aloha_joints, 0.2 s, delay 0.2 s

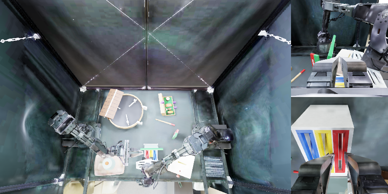R joints 28 34 -27 -17 90 -61, -177 -10 126, 32 1 -95, -2 100 1, 16. L joints -35 -5 44 -54 -48 39, -147 28 261, 2 -100 -9, -100 -2 0, 0. Camera -221 -1 1245, 42 1 -91, 1 -100 0
[-0.604, -0.080, 0.762, -0.943, -0.840, 0.685, 0.00, 0.496, 0.592, -0.472, -0.295, 1.576, -1.066, 0.25]

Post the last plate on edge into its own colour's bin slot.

[-0.604, -0.080, 0.762, -0.943, -0.840, 0.685, 0.00, 0.500, 0.588, -0.500, -0.286, 1.608, -1.072, 0.26]
